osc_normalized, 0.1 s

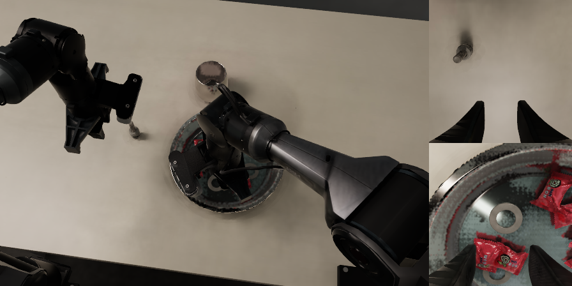R 242 -3 60, 2 -2 -100, 83 55 1, 44. L 274 228 132, -1 0 -100, -100 4 1, 27. Camera -13 -19 741, 42 6 -91, 13 -99 0

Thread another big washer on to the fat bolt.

[0.000, 0.017, -0.002, 0.008, 0.006, -0.009, 0.14, 0.000, 0.000, 0.000, 0.000, 0.000, 0.000, 0.46]
